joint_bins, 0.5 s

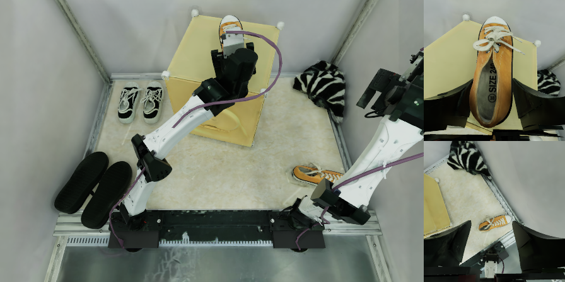R joints -37 80 122 -83 -2 -2, 225 -465 417, 63 -43 -65, -56 -83 0, 85. L joints -55 125 143 -30 -54 -20, 432 -66 413, 99 3 -11, 5 -98 18, 69. Camera -172 -5 945, 49 2 -87, 0 -100 -2

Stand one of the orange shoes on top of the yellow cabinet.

128 128 128 128 128 128 255 128 123 112 140 127 145 83
